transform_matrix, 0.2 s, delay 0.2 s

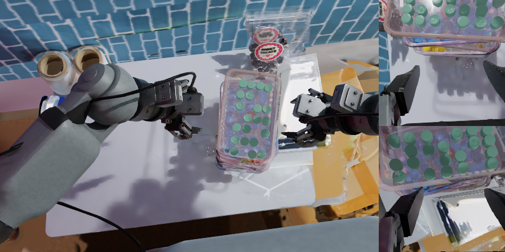R 328 -205 241, 25 39 -89, 92 -39 8, 71. L 364 -13 240, 7 -49 -87, -99 7 -12, 70. Camera 110 36 1221, 22 -3 -97, -12 -99 0
right matrix: 0.319 0.915 0.246 0.328 0.832 -0.394 0.390 -0.205 0.454 0.080 -0.888 0.241; gripper: 0.071
left matrix: -0.123 -0.990 0.069 0.364 -0.867 0.073 -0.492 -0.013 0.482 -0.121 -0.868 0.240; gripper: 0.070

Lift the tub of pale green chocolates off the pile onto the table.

right matrix: 0.256 0.942 0.218 0.330 0.858 -0.325 0.397 -0.204 0.445 0.085 -0.892 0.240; gripper: 0.070
left matrix: -0.209 -0.978 0.000 0.370 -0.866 0.185 -0.464 -0.033 0.454 -0.098 -0.886 0.239
